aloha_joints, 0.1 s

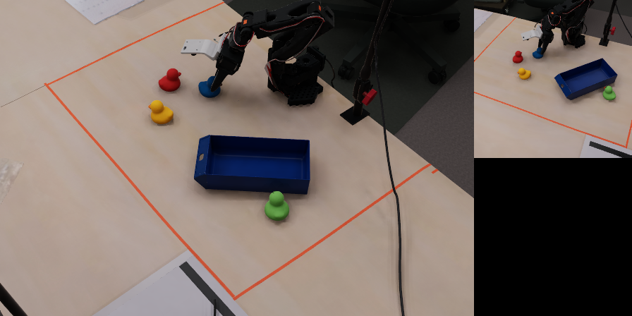R joints 47 -48 69 45 86, 112 -112 35, 29 -30 -91, -80 -59 -6, 36. Camera 748 644 933, -44 -48 -76, -74 68 0
[0.821, -0.831, 1.196, 0.780, 1.495, 0.31]

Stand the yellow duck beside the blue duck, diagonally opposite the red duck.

[0.807, -0.849, 1.133, 0.868, 1.491, 0.32]
